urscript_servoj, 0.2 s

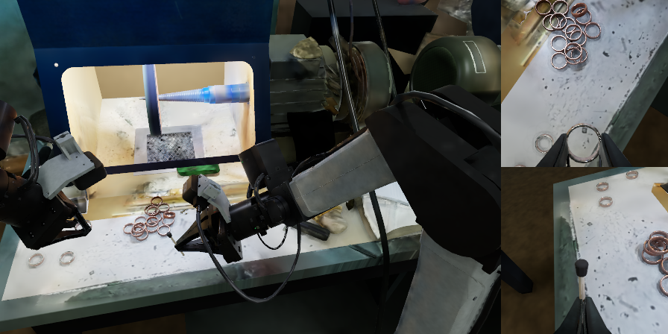R joints 23 102 42 6 -57 -37, 267 16 71, -2 90 -44, 98 -6 -17, 2. L joints -3 77 52 -45 23 45, 284 169 123, 30 -41 -86, -79 -61 2, 22. Camera -78 -2 564, 72 -17 -68, -16 -98 7
servoj([0.3996, 1.7749, 0.7397, 0.1041, -0.9863, -0.6522]) # right
rq_move(250) # right
servoj([-0.0511, 1.3399, 0.9161, -0.7919, 0.4078, 0.7844]) # left
rq_move(197) # left

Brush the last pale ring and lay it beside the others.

servoj([0.4407, 1.7752, 0.8464, -0.0867, -0.9086, -0.8725]) # right
rq_move(255) # right
servoj([0.0876, 1.2869, 0.7748, -0.7393, 0.4287, 0.8283]) # left
rq_move(255) # left
